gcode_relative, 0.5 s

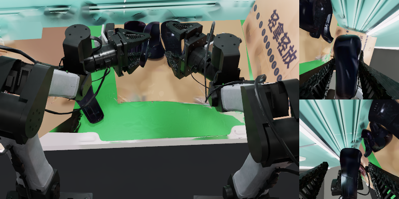R 394 -61 165, 70 69 -16, -24 1 -97, 93. L 374 2 165, 44 -89 -11, 24 0 97, 56. Camera -237 -23 931, 51 1 -86, 3 -100 0

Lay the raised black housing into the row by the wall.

T1 G91 G1 X0.7 Y0.1 Z1.6 A0.2 B-0.1 C0.0 S93.6
T2 G91 G1 X0.2 Y-0.3 Z-0.1 A0.0 B0.0 C0.0 S36.5
